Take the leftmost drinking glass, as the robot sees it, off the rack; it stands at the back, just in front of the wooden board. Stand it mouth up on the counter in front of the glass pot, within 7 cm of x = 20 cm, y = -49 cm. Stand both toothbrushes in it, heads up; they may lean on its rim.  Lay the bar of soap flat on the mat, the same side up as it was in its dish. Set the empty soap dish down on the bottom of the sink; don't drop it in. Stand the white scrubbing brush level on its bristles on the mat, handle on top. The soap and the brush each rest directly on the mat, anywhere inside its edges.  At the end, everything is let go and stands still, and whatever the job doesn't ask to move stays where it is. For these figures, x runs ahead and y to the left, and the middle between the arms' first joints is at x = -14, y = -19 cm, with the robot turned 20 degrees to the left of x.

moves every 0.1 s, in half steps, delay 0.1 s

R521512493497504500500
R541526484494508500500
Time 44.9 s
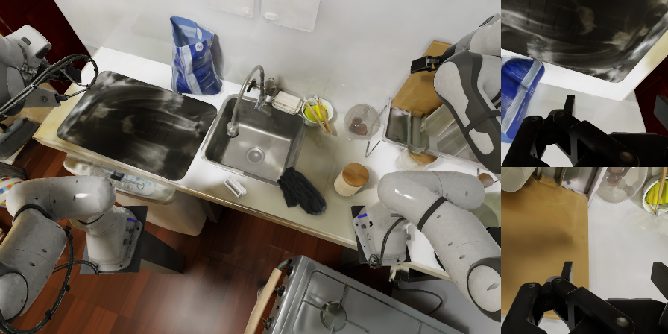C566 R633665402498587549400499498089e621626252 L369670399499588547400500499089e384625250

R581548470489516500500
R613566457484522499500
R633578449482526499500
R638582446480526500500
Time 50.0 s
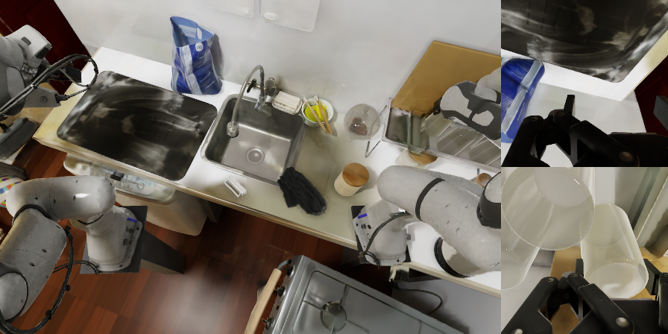C566 R673710395508595530403501525066e620607275 L369670399499588547400500499089e384625250

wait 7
R501476499 L525498500501506499500
R501454499 L549494498501514496500
R503416497 L596490497501526493500
R503382500 L636484494503536489500
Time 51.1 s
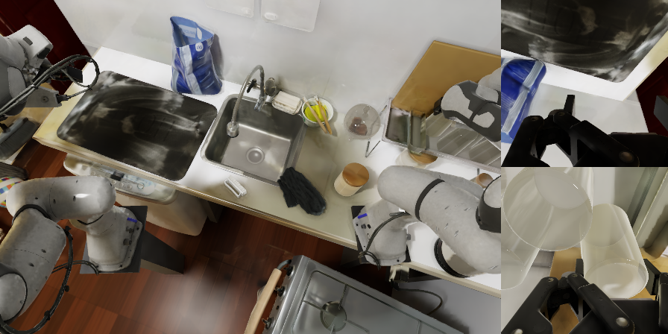C566 R672708394508595529403500525066e619608273 L371670400500588547400500501089e383625250

R497360503 L661480491504544487500
R489352506 L670478485503546486500
R443378506501500510490 L670476482503548486500
R400406505500500520490 L668476484504548484500
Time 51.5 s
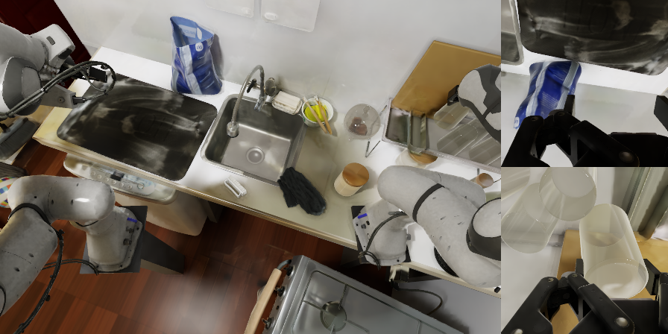C566 R673691392509595529403502525066e616613265 L392668400514587547402505521089e374625250

R360440505501498527490 L667472485504548484500
R340460505502498530490 L667470491506546486500
R332472502500498531490 L667470497506546486500
R327478498500498531490 L668472501504546487500
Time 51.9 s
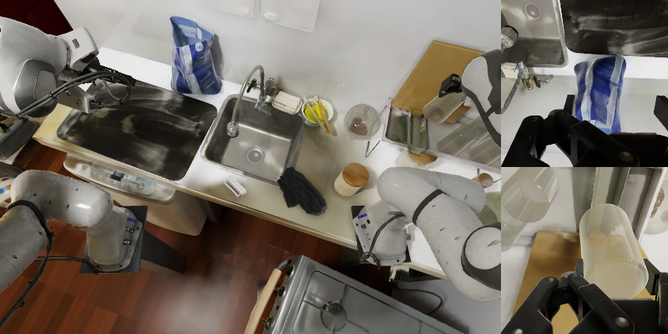C566 R656682391499596529404491526066e616619259 L416666397531585544410510543089e363624254

R326482496502498533490 L670474502501546487500
R326482493502500533490 L671476504501546487500
R327482492502500533490 L673478505501548487500
R326482491502500533490 L675480505501548487500
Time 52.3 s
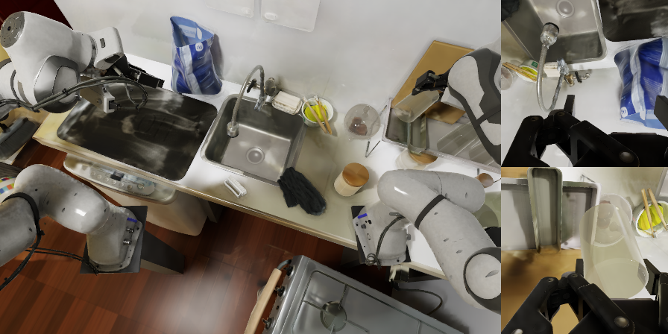C566 R633679390484594529406477525066e620624253 L439664395545581537423514562089e355618265

R326482491500500531490 L675482505501548487500
R326484491500500531490 L673484505500548486500
R327484489500500531490 L671486507501548484500
R327482489500500531490 L673488508501548484500
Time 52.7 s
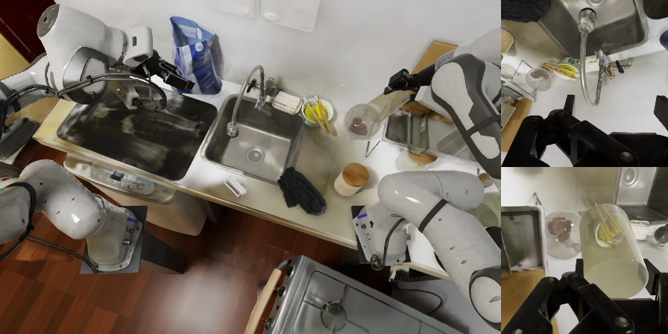C566 R609677388471591529410463525066e625629249 L463662393557578526440517578089e355608282

R329482493502500533490 L673492508503546486500
R329482496502502533490 L674494507503546486500
R332484496502502533490 L677496507503546486500
R335484496502502533490 L677498507503548486500
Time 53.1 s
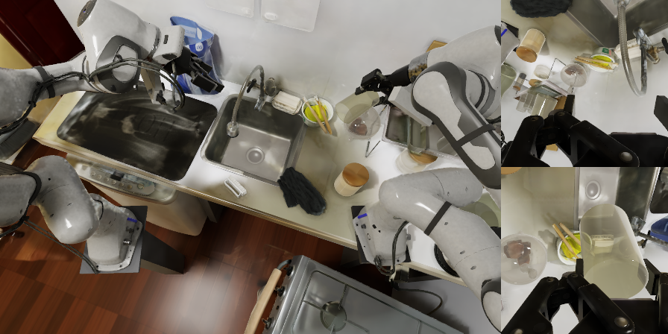C566 R586675386458586528417451525066e631631249 L485662392567573512462520590089e361601300

R359486498501502527490e524476524 L677500509506546486500
R380490502500502523490e513470527 L677502509506546486500
R421494506499502516490 L678504505504548487500
R452498511499504510490 L678502502504550487500
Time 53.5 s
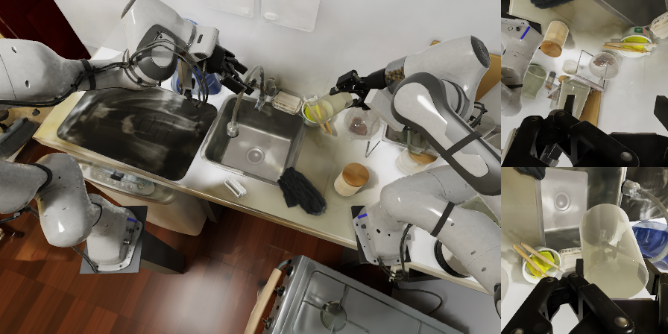C566 R567673383448580529423441523066e637631250 L508664390573569498485520597089e376598314

R470498513499504507490 L674500504504548487500
R476498513499502507490 L670500505504546487500
R477498511497502506490 L644498505503538489500
R477498511e486482511 L620498507503532489500
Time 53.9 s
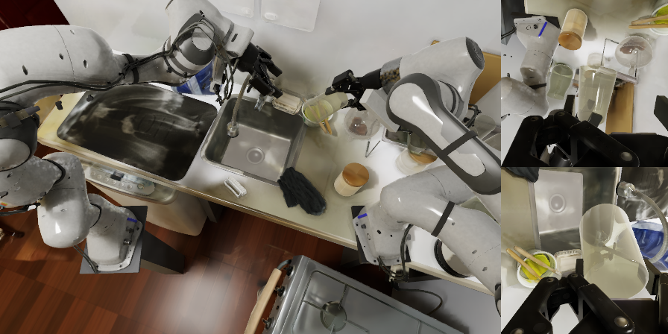C566 R565673384446579529424439524066e636630251 L530666389574565482508519598089e396599323

R480498509e484484510 L579494508501520493500
R486498509 L548488508500512494500
R493494507 L524484507500508494500
R499492507 L513480504499506496500
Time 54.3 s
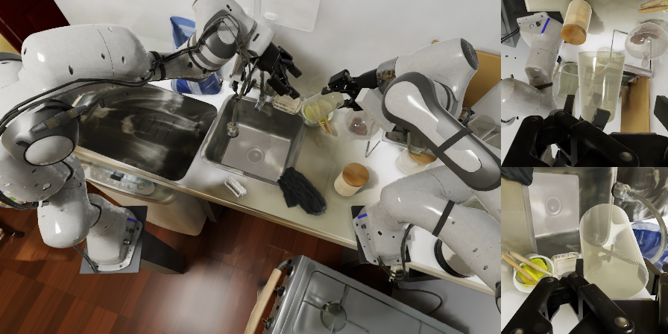C566 R562674384445578529426438526066e635628252 L542668389573564476517517597089e408602327

R501492504 L507482501499504496500
R504494501 L506484500
R506498500 L506490500
R506500500 L506496500
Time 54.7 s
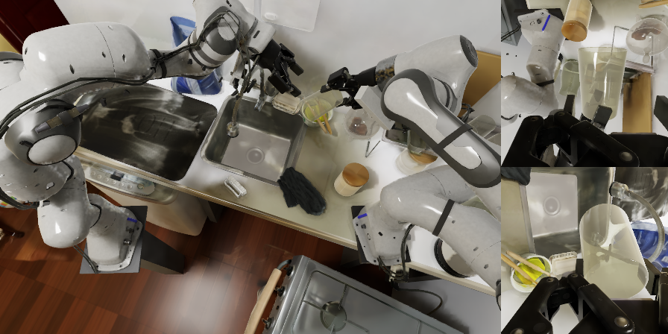C566 R562673385445578529426438526066e635627253 L542666389574563475519517597089e408602327

R504502499 L504500501
R503502497
R501502496
R500502494
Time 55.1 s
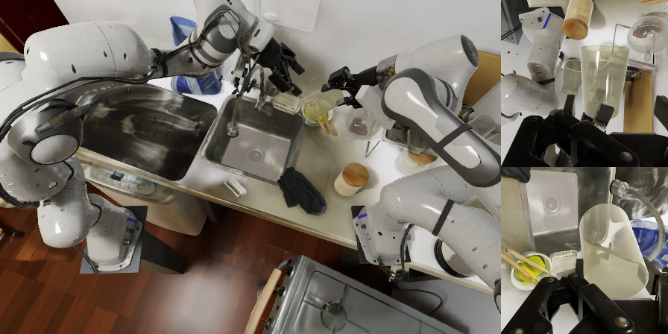C566 R562672386445578529426438525066e634627252 L543665390574562474520517597089e409603327

R500502494
R501500496
hold
hold
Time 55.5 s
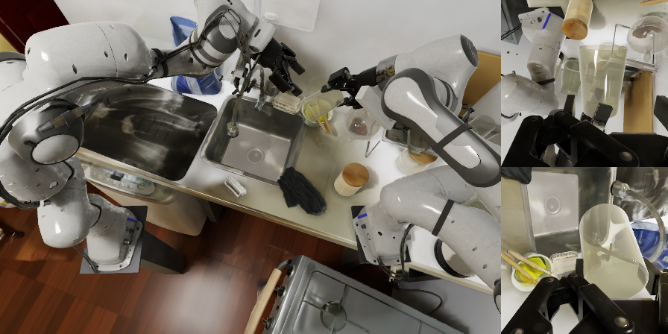C566 R562673385445578529425438525066e634627252 L543665390574562474520517597089e409603327

hold
L514508491
L528516486
L552530476
L566540473
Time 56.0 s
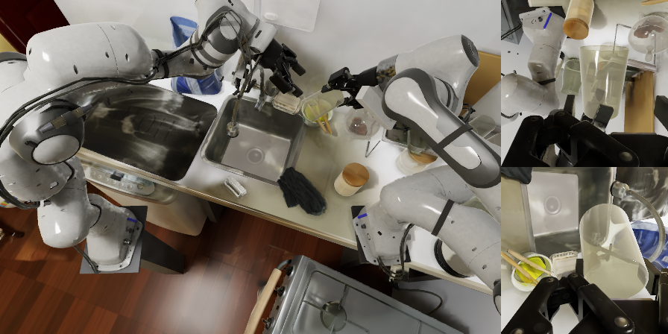C566 R562672385445578529425438525066e634627252 L544666389574562473520518596089e410603327

L564538481
L561538487
L554532494
L548528497
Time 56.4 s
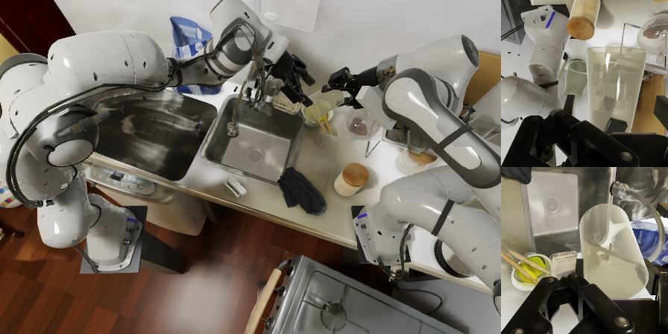C566 R562672385445578529425438525066e634627252 L552671384573562472521519596089e415605328

L535520501
L531518503
L528514503
L527514501
